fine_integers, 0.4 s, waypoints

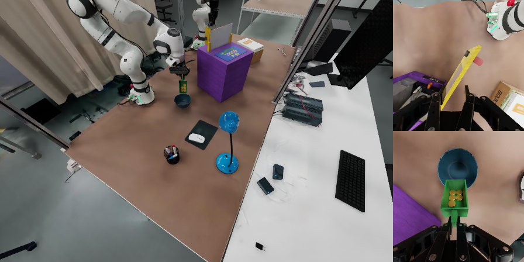R 266 -330 202, -7 23 -97, -90 -43 -4, 13. L 237 232 398, 0 0 -100, 2 100 0, 45. Camera 856 -1144 861, -29 51 -81, 87 49 -1
26622,-32972,20226,-25148,15759,2768,1286,23722,23217,39764,357,31401,45,4467

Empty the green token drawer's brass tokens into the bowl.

28706,-38687,20226,-21817,13807,8514,0,23689,23184,39810,457,31366,-12,4394
